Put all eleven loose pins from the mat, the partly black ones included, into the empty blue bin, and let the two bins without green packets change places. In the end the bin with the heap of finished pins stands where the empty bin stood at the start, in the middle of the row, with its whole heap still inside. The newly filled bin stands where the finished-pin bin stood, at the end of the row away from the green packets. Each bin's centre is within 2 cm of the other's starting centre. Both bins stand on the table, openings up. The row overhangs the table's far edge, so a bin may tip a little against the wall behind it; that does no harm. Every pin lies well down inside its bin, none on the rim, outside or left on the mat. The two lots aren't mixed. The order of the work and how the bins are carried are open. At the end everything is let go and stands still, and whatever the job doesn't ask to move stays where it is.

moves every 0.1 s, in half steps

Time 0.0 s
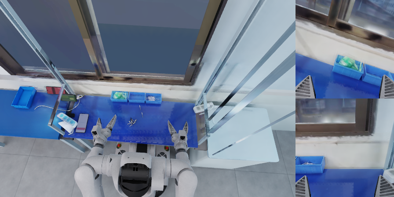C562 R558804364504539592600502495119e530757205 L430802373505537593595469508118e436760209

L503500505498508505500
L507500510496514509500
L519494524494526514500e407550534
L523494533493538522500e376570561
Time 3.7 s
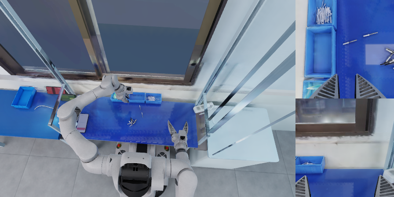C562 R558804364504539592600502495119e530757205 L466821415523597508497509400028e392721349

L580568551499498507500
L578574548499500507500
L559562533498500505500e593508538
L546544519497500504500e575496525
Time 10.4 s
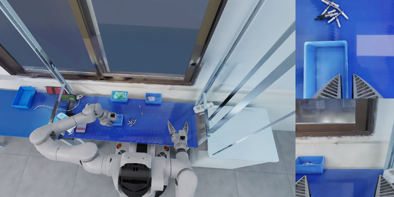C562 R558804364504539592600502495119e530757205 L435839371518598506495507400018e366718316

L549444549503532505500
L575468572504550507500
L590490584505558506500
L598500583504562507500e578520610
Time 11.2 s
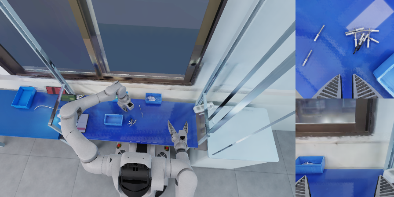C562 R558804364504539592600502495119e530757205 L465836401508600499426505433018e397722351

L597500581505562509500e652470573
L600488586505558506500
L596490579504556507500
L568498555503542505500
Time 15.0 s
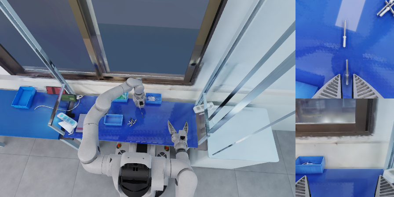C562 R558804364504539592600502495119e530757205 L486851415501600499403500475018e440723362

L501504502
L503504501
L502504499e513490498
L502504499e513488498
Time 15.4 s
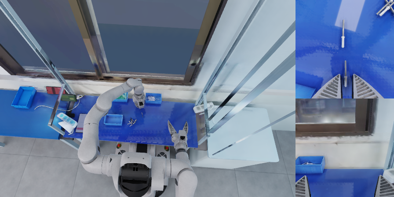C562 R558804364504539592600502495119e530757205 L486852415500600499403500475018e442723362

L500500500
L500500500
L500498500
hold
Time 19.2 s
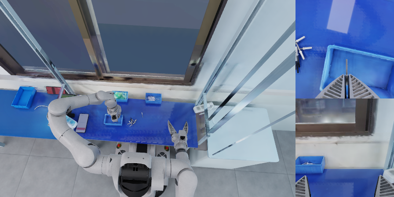C562 R558804364504539592600502495119e530757205 L440844384501600501402501480004e390701345

L496546493497498499514
L496518493497498499510
L496506497498500501508
L498504496
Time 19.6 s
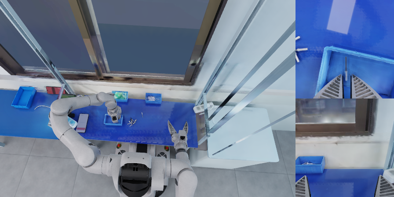C562 R558804364504539592600502495119e530757205 L440848384501600500402501480013e391704347

L498504496
L498504496
L498476496
L501448497
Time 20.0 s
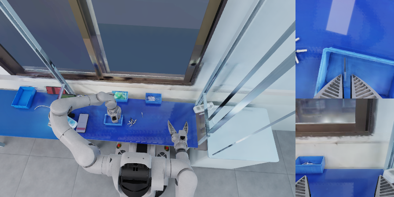C562 R558804364504539592600502495119e530757205 L440845383500600499402500480013e391702347

L520424508500498500505
L536414518502500499505e502464490
L570448532e538480521
L595490537
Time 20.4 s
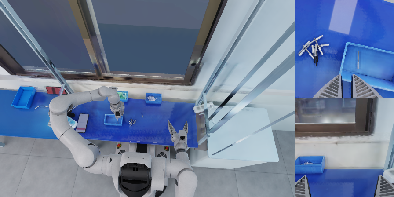C562 R558804364504539592600502495119e530757205 L450833388501600500402501479016e395697347

L605510539
L606514536
L608514535
L608514535
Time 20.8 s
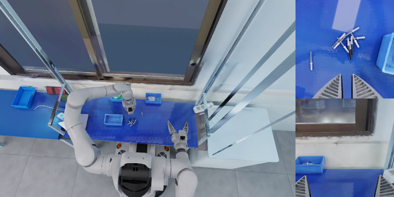C562 R558804364504539592600502495119e530757205 L471834396501600500402501479016e414700357

L605512534
L600512530
L577510519
L555508510e569508503
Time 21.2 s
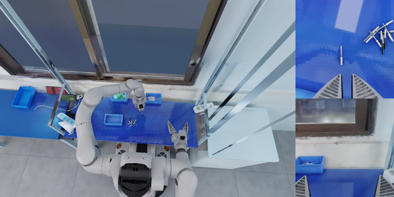C562 R558804364504539592600502495119e530757205 L488836402501600499402500479016e430705361

L529504503e540498500
L513498504
L505496502
L504496500
L504496500
L504496500
L504498500
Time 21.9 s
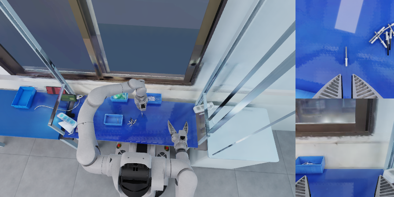C562 R558804364504539592600502495119e530757205 L491836403500600499402500480016e435705361

hold
hold
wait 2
L501522493500498500500
L503544483
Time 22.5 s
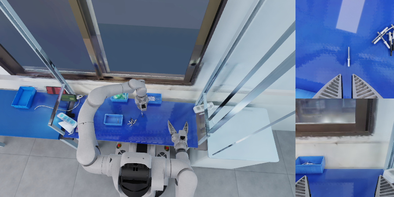C562 R558804364504539592600502495119e530757205 L492838402501600500402501479016e435706361

L499560476
L499564476499498503500
L498554483
L495546491
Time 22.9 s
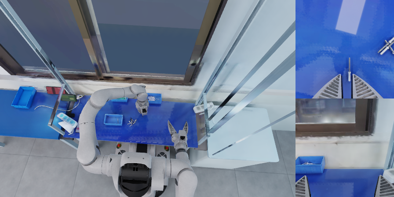C562 R558804364504539592600502495119e530757205 L493848399501600499403501478016e437711362

L493534499
L493526499
L494516501
L494512501
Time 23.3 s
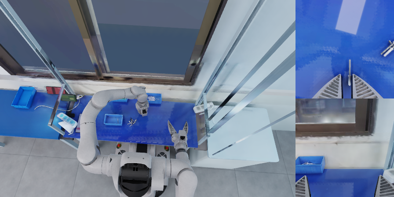C562 R558804364504539592600502495119e530757205 L493852399501600499403501477016e438714362

L494508501501502502484
L493506499501502502484
L493506499
L493506499
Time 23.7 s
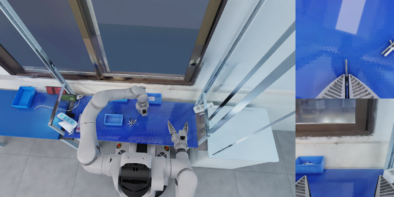C562 R558804364504539592600502495119e530757205 L493852399501600499403501478003e438713362

L493506499
L493488499
L493470499
L474442497500504500497
L457422495502506499497
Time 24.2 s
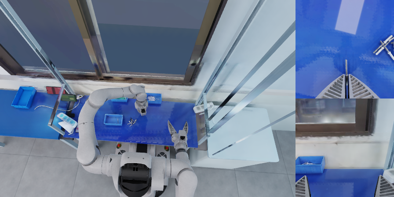C562 R558804364504539592600502495119e530757205 L490844398501600499402501480003e433708361

L435420491500512500497e436424483
L419426485501514502497e430428477
L402454484503518501497
L388484483502522499497
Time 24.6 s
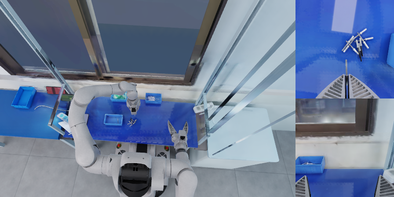C562 R558804364504539592600502495119e530757205 L473833394501600499400501492003e419696357

L383500476500520500497
L386500475500520500497
L388498474500522500497
L388498474500522500497
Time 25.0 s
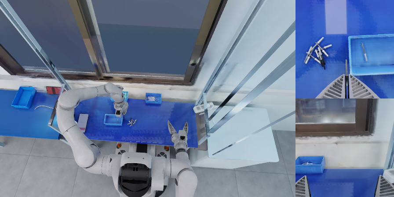C562 R558804364504539592600502495119e530757205 L450834389500600499400500508003e402694350

L391500475500520500497e410514451
L393500474500518500497e411522449
L412506473497514499497
L435506477497510499497
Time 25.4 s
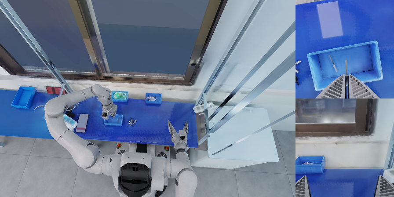C562 R558804364504539592600502495119e530757205 L432833385501600499402501521003e388696342

L464502491
L485500497
L495502498
L495502498
L496504497
L496504497
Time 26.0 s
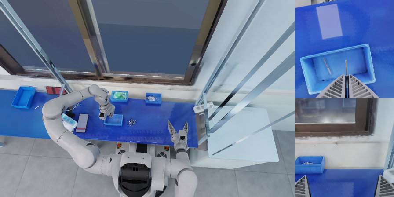C562 R558804364504539592600502495119e530757205 L429833384501600499402501522003e386697340

L496502497
L497502499
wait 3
L498532501
L498562501
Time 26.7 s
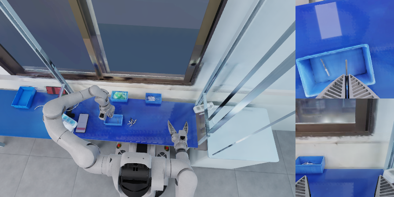C562 R558804364504539592600502495119e530757205 L428837384500600499403500522003e386698341

L501572497
L503570496
L504540498500500500514
L504514498500500500510
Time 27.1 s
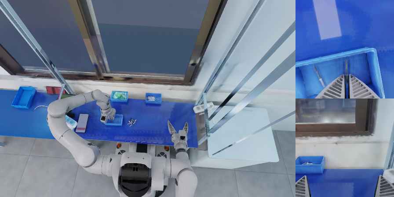C562 R558804364504539592600502495119e530757205 L428848384500600499402500522008e388704344

L504502503502500499508
hold
hold
hold
L503472501
